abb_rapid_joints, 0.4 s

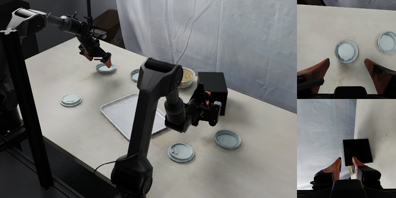R joints 9 119 -42 3 -61 90, 484 -234 110, 98 10 -16, -16 -3 -99, 35. L joints 2 120 -82 -4 32 3, 491 329 66, 45 2 -89, 6 -100 0, 100. Camera -454 -725 834, 63 52 -57, 63 -78 -1
T_ROB_R: MoveAbsJ [8.8,118.8,-42.3,3.2,-61.5,89.7], vmax, fine, tool0;
T_ROB_R: g_MoveTo 34.6;
T_ROB_L: MoveAbsJ [2.3,119.7,-81.9,-3.8,32.2,3.2], vmax, fine, tool0;
T_ROB_L: g_MoveTo 99.7;

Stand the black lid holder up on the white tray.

T_ROB_R: MoveAbsJ [8.7,121.8,-46.0,2.5,-62.6,90.5], vmax, fine, tool0;
T_ROB_R: g_MoveTo 33.8;
